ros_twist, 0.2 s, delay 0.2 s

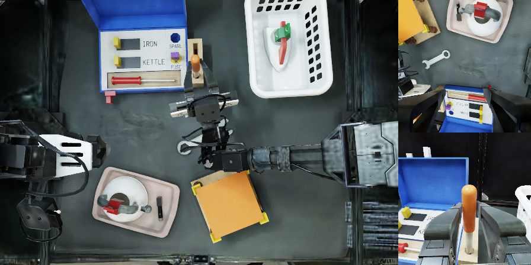R 181 10 174, 98 19 -4, 19 -98 0, 20. L -7 207 281, -1 -26 -97, 0 97 -26, 54. Camera 0 -2 857, 4 1 -100, 0 -100 -1

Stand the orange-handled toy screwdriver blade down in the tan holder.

right_twist: {linear: {x: 0.002, y: 0.006, z: -0.087}, angular: {x: 0.01, y: -0.01, z: 0.01}}
right_gripper: {position: 0.000}
left_twist: {linear: {x: 0.000, y: 0.000, z: 0.000}, angular: {x: 0.00, y: 0.00, z: 0.00}}
left_gripper: {position: 0.053}
